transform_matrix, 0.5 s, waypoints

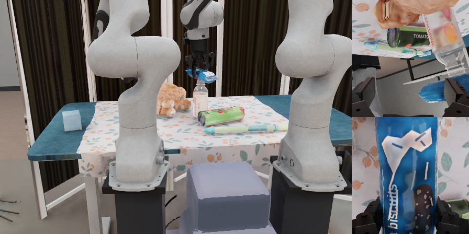R 536 36 202, 2 -7 -100, 38 -92 7, 48. L 513 217 180, -32 -85 -43, 86 -45 25, 73. Camera -906 119 458, 95 2 -30, 2 -100 -1
right matrix: 0.924 0.381 0.021 0.536 0.381 -0.922 -0.067 0.036 -0.006 0.070 -0.998 0.202; gripper: 0.048
left matrix: 0.402 0.859 -0.316 0.513 0.288 -0.446 -0.847 0.217 -0.869 0.250 -0.427 0.180; gripper: 0.073

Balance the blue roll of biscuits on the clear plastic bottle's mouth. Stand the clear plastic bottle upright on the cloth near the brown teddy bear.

right matrix: 0.925 0.380 0.020 0.536 0.381 -0.922 -0.068 0.035 -0.007 0.070 -0.997 0.202; gripper: 0.085
